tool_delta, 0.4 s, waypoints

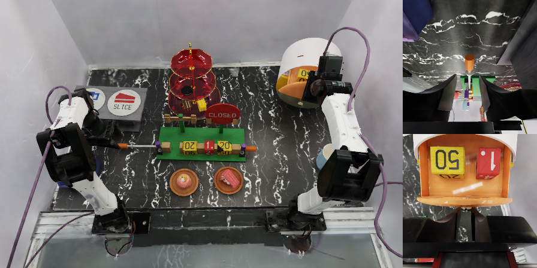R 377 732 582, 22 70 67, 95 -1 -30, 21. L -346 859 480, 11 99 -1, 2 1 100, 45. Camera 940, -2 86 51, 100 2 0

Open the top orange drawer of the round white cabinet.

R481500478499499501479 L500500500500500500499
